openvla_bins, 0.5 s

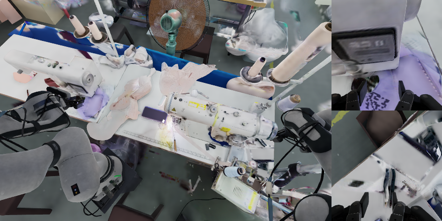R 592 142 852, -13 37 92, -83 47 -31, 43. L -549 -69 978, 23 -28 93, 93 36 -13, 58. Camera 920, 0 -42 -91

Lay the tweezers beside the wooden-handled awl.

112 145 157 134 131 132 123 128 128 128 128 128 128 166
